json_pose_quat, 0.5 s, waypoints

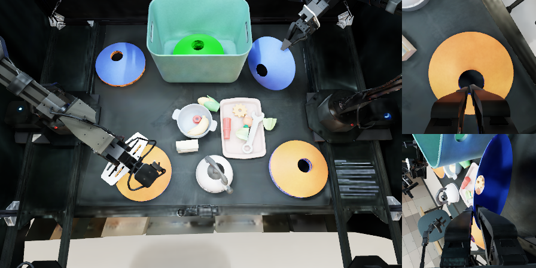R 161 -249 190, -43 65 -63, 38 -50 -78, 2. L -185 205 83, -8 -12 -99, -81 58 0, 0. Camera -318 18 814, 31 -1 -95, -1 -100 1
{"right": {"position": [0.161, -0.249, 0.190], "rotation": [0.416, -0.857, -0.281, 0.117], "gripper": 0.002}, "left": {"position": [-0.185, 0.205, 0.083], "rotation": [0.064, 0.457, -0.887, 0.035], "gripper": 0.000}}

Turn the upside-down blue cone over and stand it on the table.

{"right": {"position": [0.171, -0.257, 0.169], "rotation": [0.463, -0.834, -0.264, 0.142], "gripper": 0.037}, "left": {"rotation": [0.064, 0.456, -0.887, 0.035]}}
